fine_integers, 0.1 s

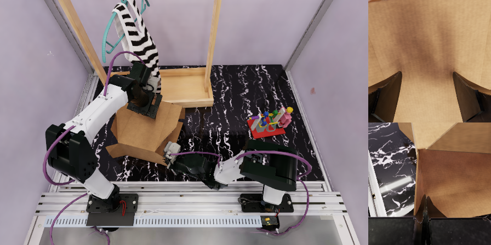R 158 111 74, 41 88 -25, 91 -42 0, 3. L 332 180 160, 35 -13 -93, -36 -93 0, 77. Camera -118 7 853, 51 2 -86, 0 -100 -2
15838,11101,7442,-17460,-11108,-13532,307,33189,17994,15976,29664,-5466,5822,7725

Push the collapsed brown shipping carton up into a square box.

15868,10577,7430,-15484,-12711,-12041,0,32507,18293,15398,29792,-5482,5367,7798
